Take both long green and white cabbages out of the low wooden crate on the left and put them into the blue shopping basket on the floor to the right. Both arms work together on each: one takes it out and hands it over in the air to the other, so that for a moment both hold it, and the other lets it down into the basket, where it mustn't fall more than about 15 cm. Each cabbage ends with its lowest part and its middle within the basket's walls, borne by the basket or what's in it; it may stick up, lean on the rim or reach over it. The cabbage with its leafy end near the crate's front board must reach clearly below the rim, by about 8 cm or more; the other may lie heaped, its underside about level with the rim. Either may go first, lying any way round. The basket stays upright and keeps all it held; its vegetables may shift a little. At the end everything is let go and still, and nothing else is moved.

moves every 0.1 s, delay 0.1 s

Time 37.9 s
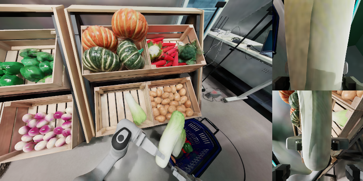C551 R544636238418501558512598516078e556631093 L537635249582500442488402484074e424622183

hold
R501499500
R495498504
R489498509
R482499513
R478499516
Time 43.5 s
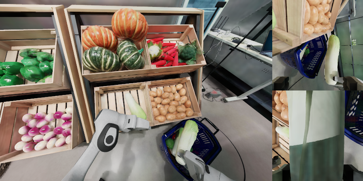C551 R567653247442565550542576450063e548623112 L516635283583556494555417490076e425622178

R538518506472508487490 L481499544503477522500
R539518505472508487490 L481498547503477521500
R539518505472509487490 L481497549504477521500
R540519505472509487490 L480496551504477521500
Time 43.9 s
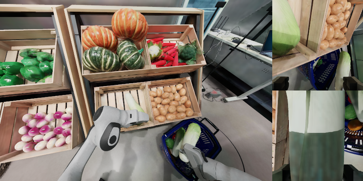C551 R577659250454581535546556431063e549622123 L510635293568572511573431501076e428621180

R541521505472510487490 L479494551504477521500
R541526505473510486490 L478493553504477521500
R541530505473510486490 L478492554504478521500
R532522503479508489490 L484493541503484515500
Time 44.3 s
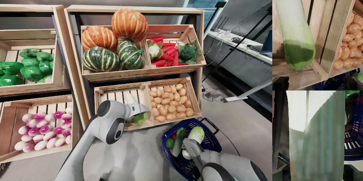C551 R586667252466592517546533417063e551622135 L504635306548584526584448516076e433621186

R527525503482507491490 L485493537502486513500
R525529502483507492490 L484493535502486513500
R525534500483507491490 L481492536502485514500
R522539500486506492490 L481491538503485515500
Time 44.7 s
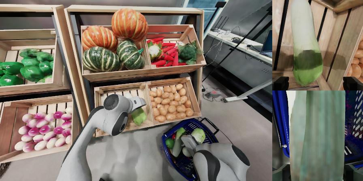C551 R592676255474596504544516412063e553623145 L499635317532589533587459527076e437622194

R519543500488505494490 L482491539503485515500
R516544501491505494490 L482492540503485515500
R514532499494504495490 L488492531502489510500
R512534497495504495490 L487494534502488511500
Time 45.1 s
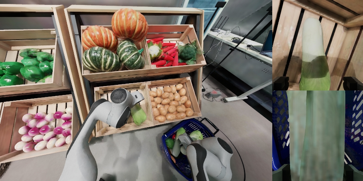C551 R595689257477597495543506410063e555625152 L494635326515592537588471537076e440624202

R511536495496504495490 L484496539503487512500
R511540494496504495490 L481496543503486514500
R510545493497503495490 L484504546503488511500
R509547492497503496490 L487509546503491508500
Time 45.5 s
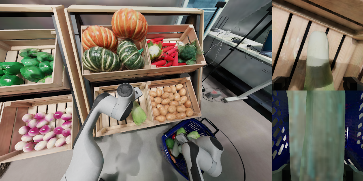C551 R596700258478597494542504409063e556626156 L489636335501592538587480546076e444627211

R508544492497503496490 L489513544503493506500
R508529491498502496490 L491507531502495504500
R508524491498502497490 L494502522503496503500
R508519491499501497490 L496497515503497502500
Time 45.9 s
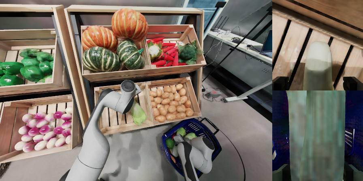C551 R596713258479597492541502409063e556627159 L487642346495592538585484550076e447631220

R508518491499501497490 L496495511503498502500
R507518492 L496495510503498502500
R507516492 L496495509503498502500
R507513492 L496496508503498502500
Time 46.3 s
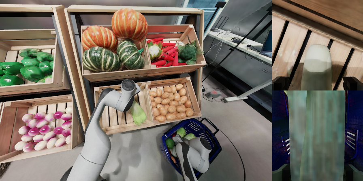C551 R596718258479598492540501408063e557628160 L486643348495592538584484551076e447633222

R507511492 L497495507503499502500
R507509492 L497494506503499502500
R507509492 L497492505503499502500
R507510493 L497492505503499502500
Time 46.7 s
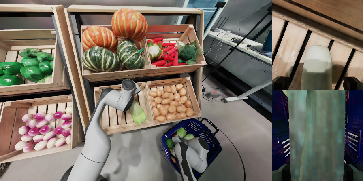C551 R596722258480598492540501408063e557628161 L486644349494592538584484551076e447633223

R507507493 L497492505503499502500
R507505493 L497493505503499502500
R507502493499501499516 L498493505503499502500
R507500493500501499516 L498493504503499502500
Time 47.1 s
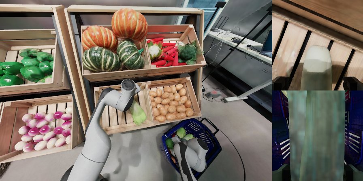C551 R596724258480598492540501408063e557629162 L486643349494592538584484551076e448633223

R506500493500501499516 L498493504503499502500
R506500493 L497493504503499502500
R505500493 L497493504503499502500
R505500493 L497493504503499502500
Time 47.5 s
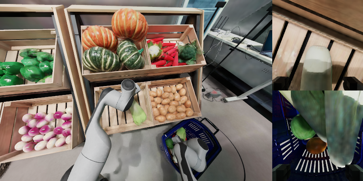C551 R596724258480598492540501408077e557629162 L486643349494592538584484551076e448633223

R505500493 L497493504503499502500
R505500493 L497493504503499502500
R503500494 L498494504503499502500
R501499495 L500495503
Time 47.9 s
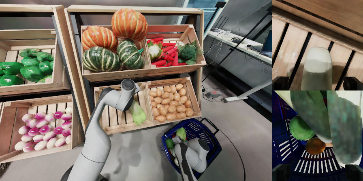C551 R598724257480598492539501408077e557629162 L485643349494592539584484551076e447633223

R500498496 L502498502
R499497497 L502499502
R499497498 L502500502
R500498498 L502500502
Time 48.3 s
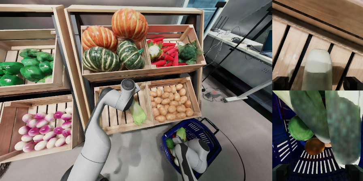C551 R598724257480598492539501408077e558628161 L485642350493592540584484552076e448633223

R500498498 L502500501
L502499501
L503499501
L503499501
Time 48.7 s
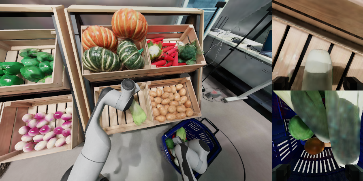C551 R598724256480598492539501408077e557628161 L485642350493591540584484552076e448634223

L503500501
L502500501
L502500500
L502499500
L502499500
L502499500
L502499500
L502500500
L502500500
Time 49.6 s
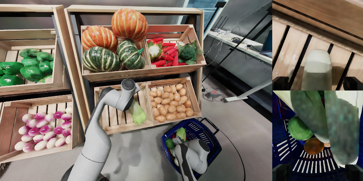C551 R598724256481598492540500408077e557628161 L485642350493591540584484551076e448634224

hold
hold
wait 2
L501506504500502501500
L501513506500504502500
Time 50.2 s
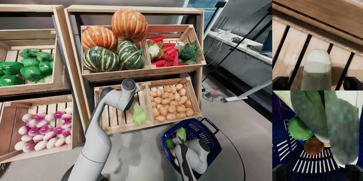C551 R598724256481598492540500408077e557628161 L485642350492591540584484552076e448634224

L500524511500506502500
L499531513499507503500
L498527510499506503500
L497525508499505502500
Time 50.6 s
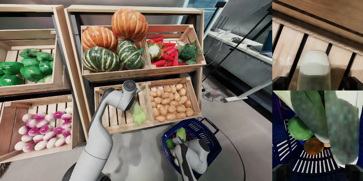C551 R598724256481598492540500408077e557628161 L486647353492591541586485549076e448635225

L496521506499504501500
L495519505499504501500
L494517504499504501500
L494515504499503500500
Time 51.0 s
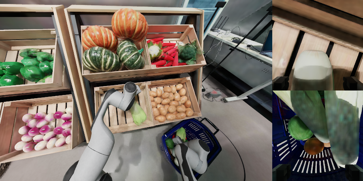C551 R598724256481598492540500408077e557628161 L486653356492591541587487548076e449635226

L495514503499503500500
L495512502
L495511502
L495510502
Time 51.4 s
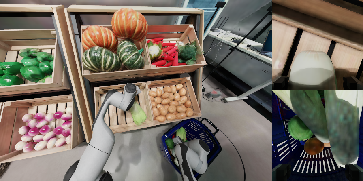C551 R598724256481598492539500408077e557628161 L486657357491591540587487548076e449636227

L495510502
L495508501
L495506500
L496505499500503500460
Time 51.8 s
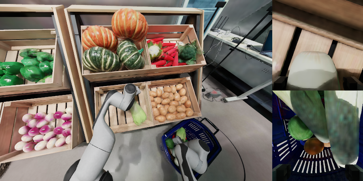C551 R598724256481598492539500408077e557628161 L486659358491591540587487548076e449636227

L496503499500503500460
L496503498499502500460
L496503498499502500460
L496503498499502500460
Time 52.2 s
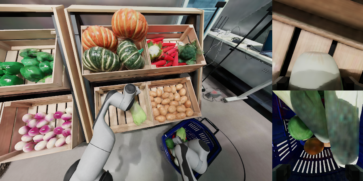C551 R598724256481598492539500408077e557628161 L486659359491591541587487547070e449636227

L496503498
L496503498
L496503498
L496503498
L496503498
L496503498
